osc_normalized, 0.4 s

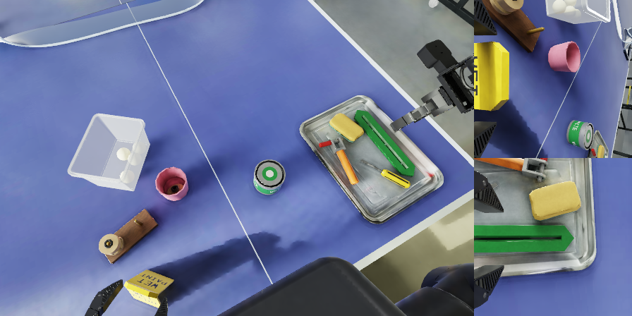R 300 -614 117, 18 0 -98, -1 -100 -1, 71. L 236 193 82, 58 -60 -55, -71 -70 1, 105. Camera 145 5 756, 39 -20 -90, -45 -89 0

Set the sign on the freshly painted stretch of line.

[0.001, 0.005, -0.007, 0.002, 0.003, 0.001, -0.33, 0.000, 0.002, 0.004, 0.000, 0.000, 0.000, -0.93]
